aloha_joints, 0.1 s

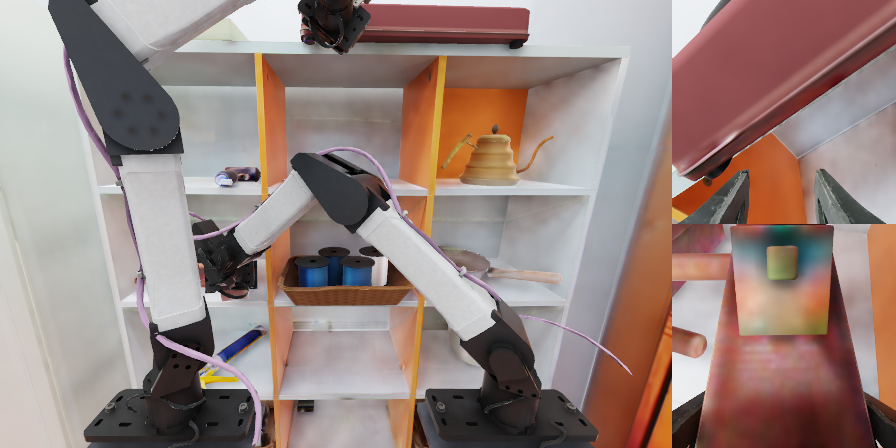R joints 65 140 99 -5 44 35, 351 261 368, 84 17 -51, 20 -98 0, 63. L joints -60 88 126 -45 -60 31, 290 15 890, 100 1 -6, -3 -80 -61, 33. Camera -299 13 676, 97 -1 -24, -1 -100 1
[-1.041, 1.535, 2.203, -0.785, -1.046, 0.548, 0.37, 1.140, 2.439, 1.733, -0.083, 0.769, 0.604, 0.70]

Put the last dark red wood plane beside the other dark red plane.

[-1.041, 1.535, 2.203, -0.785, -1.046, 0.548, 0.37, 1.100, 2.623, 2.042, -0.377, 0.909, 0.707, 0.25]
